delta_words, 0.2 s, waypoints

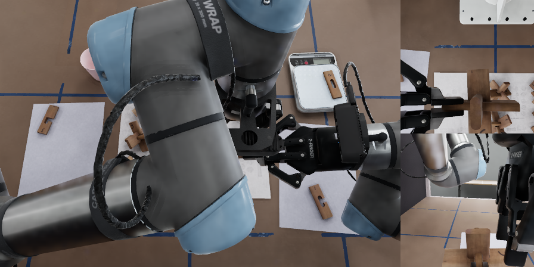R 94 518 151, -96 29 2, 1 -4 100, 10. L 59 499 188, 0 100 -5, -100 0 0, 46. Camera 809, 1 94 34, 100 -1 0

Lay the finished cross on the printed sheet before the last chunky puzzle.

R right 3 down 3 away 5 tipaway 2 tipright 1 close 9 L left 46 up 17 away 18 ccw 15 open 1
